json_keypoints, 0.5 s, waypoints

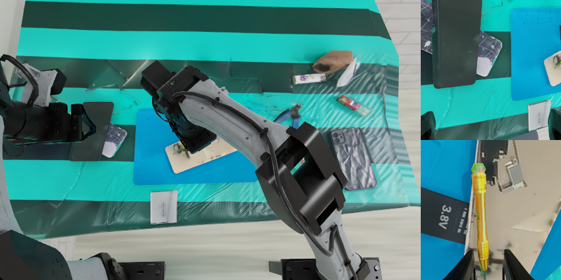R 305 61 46, -1 -2 -100, -84 -55 2, 23. L 288 295 169, 20 -27 -94, -3 -96 27, 88. Camera 53 27 814, 31 -1 -95, -2 -100 0
{"right": {"points": [306.5, 63.4, 166.4, 323.1, 72.7, 45.9, 287.1, 49.1, 46.9]}, "left": {"points": [264.2, 326.6, 282.7, 286.0, 242.6, 183.8, 289.5, 346.5, 155.1]}}

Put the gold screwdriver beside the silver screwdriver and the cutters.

{"right": {"points": [308.7, 65.1, 147.2, 326.5, 76.9, 27.1, 290.6, 53.4, 27.2]}, "left": {"points": [264.3, 326.7, 282.7, 286.0, 242.6, 183.8, 289.5, 346.5, 155.1]}}
